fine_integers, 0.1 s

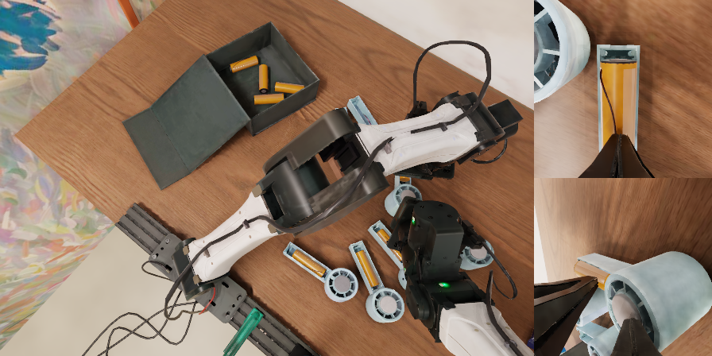R 356 7 69, 72 28 -64, -60 -22 -77, 0. L 431 43 58, 19 6 -98, 48 -88 4, 0. Camera 57 118 704, 26 21 -94, 61 -79 -1
35581,679,6913,-19255,13338,-6204,0,43066,4274,5767,-30207,-7711,-3047,0

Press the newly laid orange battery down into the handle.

34360,-85,4235,-20050,13586,-5883,0,41328,4963,581,-29586,-7195,-1742,16
